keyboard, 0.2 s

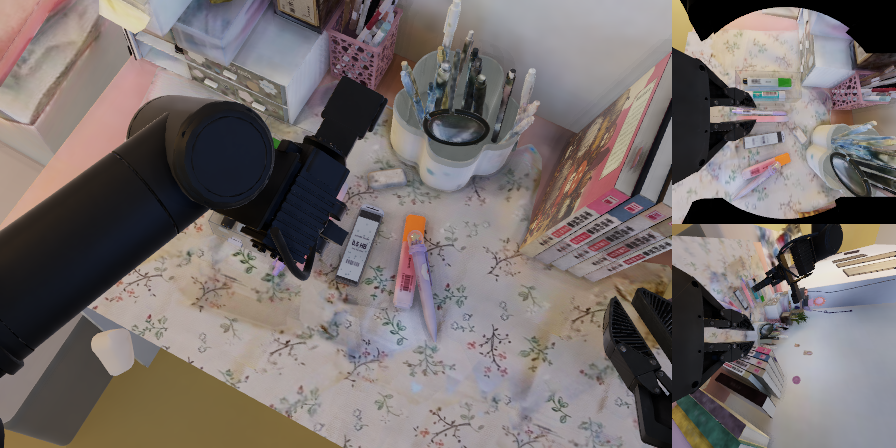R 259 612 176, -32 24 92, 94 -3 33, 21. L -36 764 318, -2 95 31, 88 16 -44, 25. Camera 833, 0 92 38, 100 0 0

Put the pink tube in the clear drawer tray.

L> d3 s3 j1 x1
